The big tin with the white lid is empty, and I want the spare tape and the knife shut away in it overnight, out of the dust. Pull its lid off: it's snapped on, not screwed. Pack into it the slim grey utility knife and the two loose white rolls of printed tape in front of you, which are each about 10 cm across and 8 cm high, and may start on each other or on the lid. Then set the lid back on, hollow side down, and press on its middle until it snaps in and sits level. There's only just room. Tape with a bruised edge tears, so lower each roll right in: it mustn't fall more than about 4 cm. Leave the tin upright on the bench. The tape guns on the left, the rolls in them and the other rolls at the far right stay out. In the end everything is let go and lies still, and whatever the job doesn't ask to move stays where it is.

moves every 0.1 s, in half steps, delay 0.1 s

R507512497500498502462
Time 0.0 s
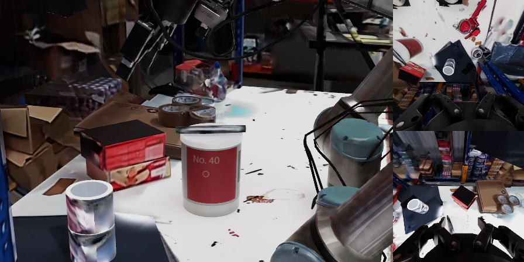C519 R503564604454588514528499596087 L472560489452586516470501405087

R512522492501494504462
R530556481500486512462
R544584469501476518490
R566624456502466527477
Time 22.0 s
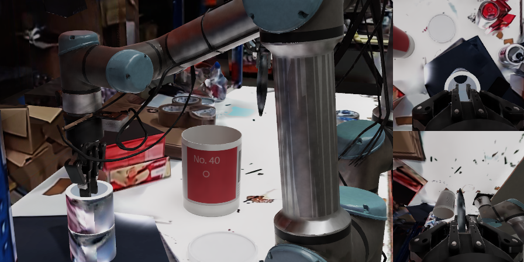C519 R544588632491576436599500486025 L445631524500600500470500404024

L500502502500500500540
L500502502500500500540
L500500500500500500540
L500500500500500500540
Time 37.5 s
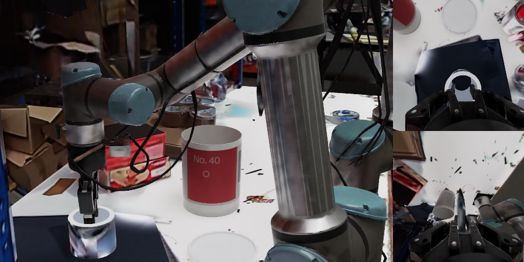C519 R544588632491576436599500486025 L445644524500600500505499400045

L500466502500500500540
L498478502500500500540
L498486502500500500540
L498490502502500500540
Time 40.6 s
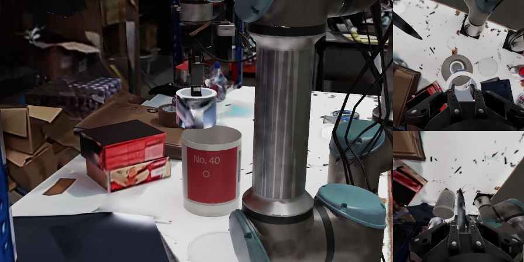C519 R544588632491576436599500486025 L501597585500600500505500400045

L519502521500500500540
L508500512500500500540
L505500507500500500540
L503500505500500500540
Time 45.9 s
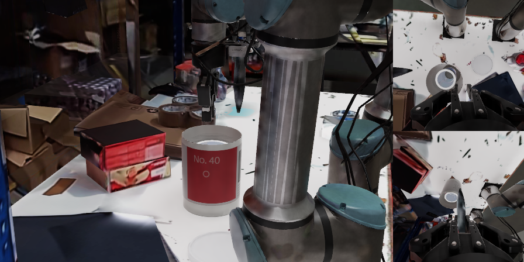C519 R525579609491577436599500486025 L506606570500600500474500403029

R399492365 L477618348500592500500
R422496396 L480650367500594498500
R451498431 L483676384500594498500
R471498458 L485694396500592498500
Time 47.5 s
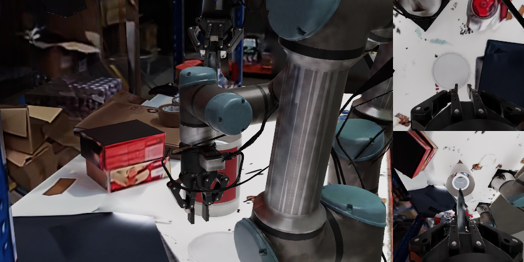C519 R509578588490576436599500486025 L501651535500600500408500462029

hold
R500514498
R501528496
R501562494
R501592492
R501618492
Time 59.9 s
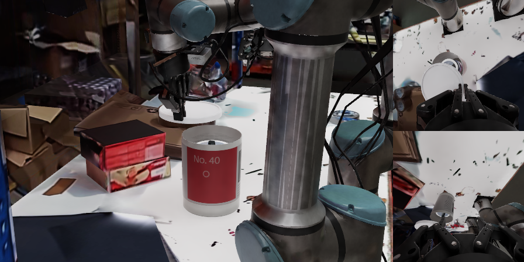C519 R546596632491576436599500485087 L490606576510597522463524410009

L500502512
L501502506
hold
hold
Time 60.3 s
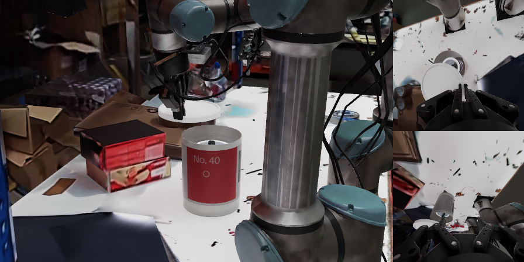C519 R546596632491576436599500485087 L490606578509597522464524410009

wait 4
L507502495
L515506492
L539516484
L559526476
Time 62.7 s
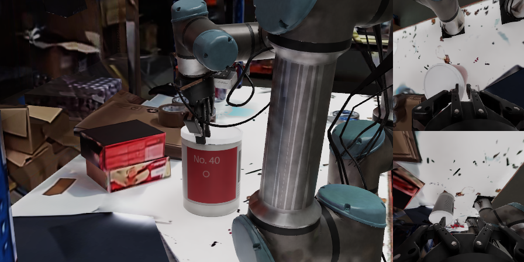C519 R546596632491576436599500485087 L504618573509597522463524410025

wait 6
L500488500
L500476500
L499458508498500502476
L499442518495500503476
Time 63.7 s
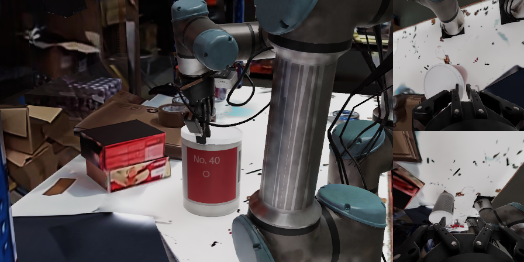C519 R546596632491576436599500485087 L504617572509597522463524410024

L496444546485500506476
L496452572476500510490
L492462596469500513491
L491470612463500514500
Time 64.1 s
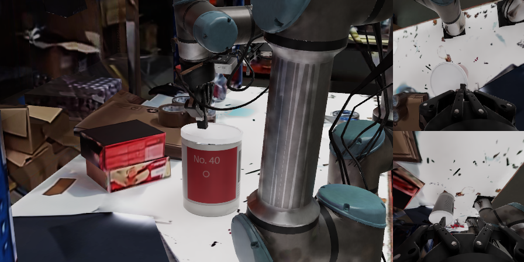C519 R546596632491576436599500485087 L503610578506599515463517409001

L493478602467500513500
L493484588472500511500
L496490560480500509500
L498494536489500506500
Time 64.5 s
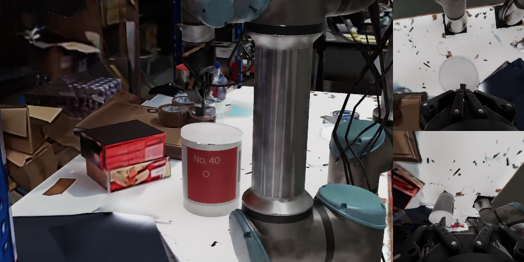C519 R546596632491576436599500485087 L502608589502600504462504407001

L501498520493500503500
L500500510
L501500506
L501500504
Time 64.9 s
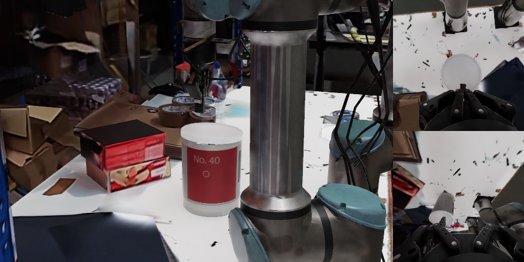C519 R546596632491576436599500485087 L502607592500600500462500407001

hold
hold
hold
hold
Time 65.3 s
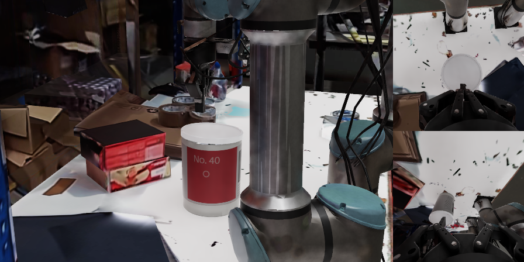C519 R546596632491576436599500485087 L502607592500600499462499407001

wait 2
L511510494
L522518490
L540538482
L550552478
L544558481
L531560487
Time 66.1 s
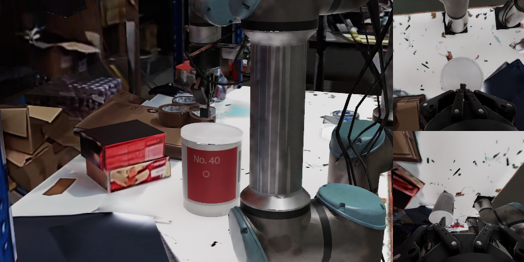C519 R546596632491576436599500485087 L507612590500600499462499407001

L520552491
L509542495
L505534497
L502528498
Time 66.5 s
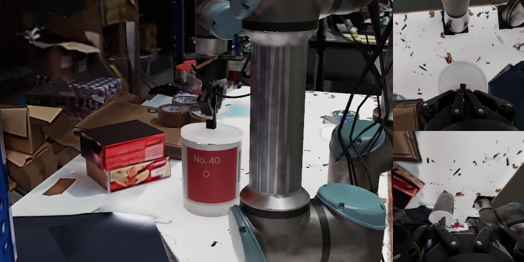C519 R546596632491576436599500485087 L509617590500600500462500407001

L502520498
L502514498
L502510498
L500508498
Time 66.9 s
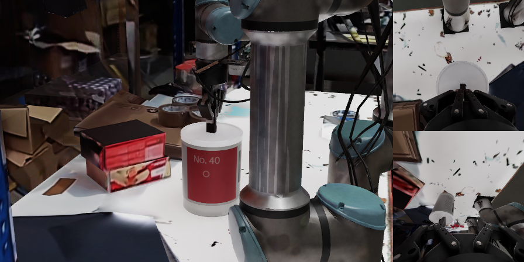C519 R546596632491576436599500485087 L509620590500600500462500407001

L500490500
L500474500
L489440504500500500540
L476408510500500500540
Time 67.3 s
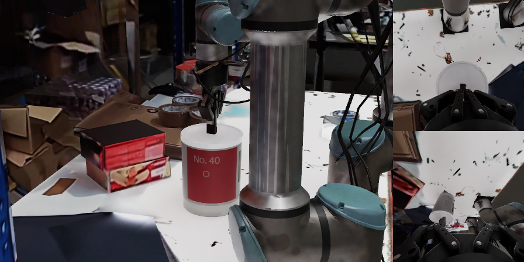C519 R546596632491576436599500485087 L509619589500600499462499407001

L454386519502500500540
L435372525502500500540
L437388524502500500540
L442408521500500500540
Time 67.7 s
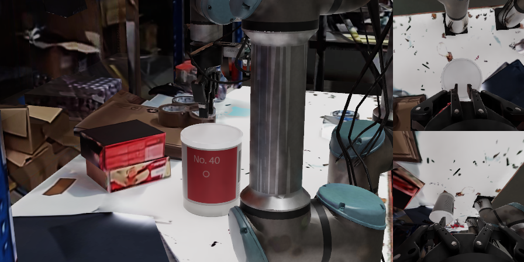C519 R546596632491576436599500485087 L505607591500600500462500407035

L459438513500500500540
L474462508500500500540
L485478504500500500534
L492488501500500500520
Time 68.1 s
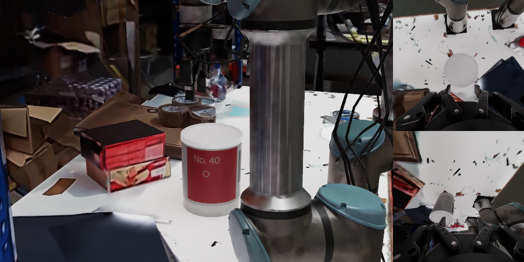C519 R546596632491576436599500485087 L499599594500600500462500407080

L496494499500500500508
L498496500500500500507
hold
hold
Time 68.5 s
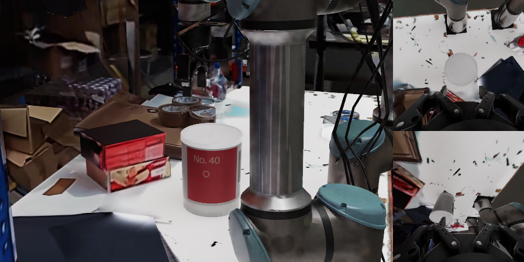C519 R546596632491576436599500485087 L499598594500600500462500407088

hold
hold
hold
hold
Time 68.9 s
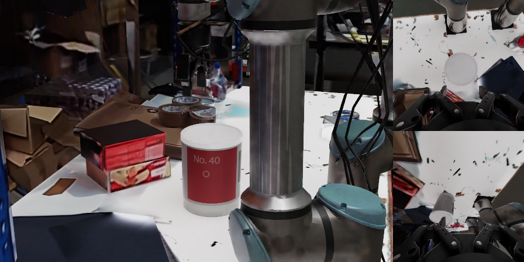C519 R546596632491576436599500485087 L499598594500600500462500407088

hold
hold
hold
hold
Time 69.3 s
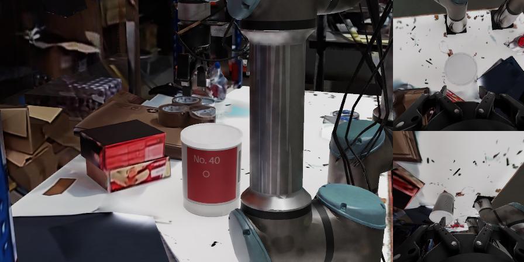C519 R546596632491576436599500485087 L499598594500600500462500407088

hold
hold
hold
hold
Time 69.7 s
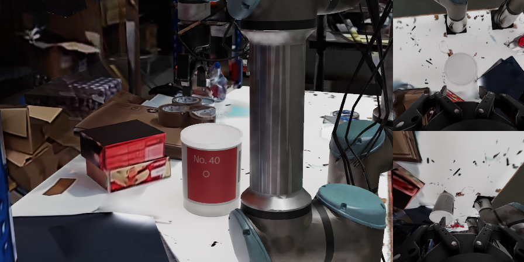C519 R546596632491576436599500485087 L499598594500600500462500407088

done
